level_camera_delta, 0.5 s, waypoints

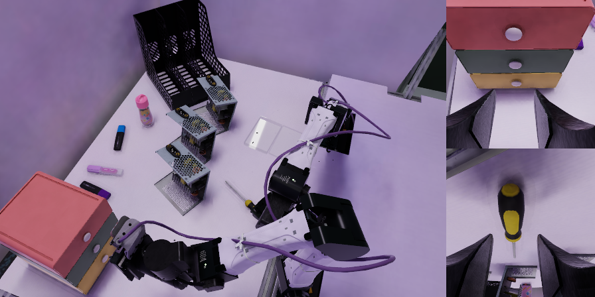R 112 893 445, -7 99 11, -75 2 -66, 45. L -239 741 275, -89 18 41, 42 0 91, 38. Camera 942, 0 80 60, 100 0 0

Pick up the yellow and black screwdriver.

R499498499499500501501 L500500500500500500499
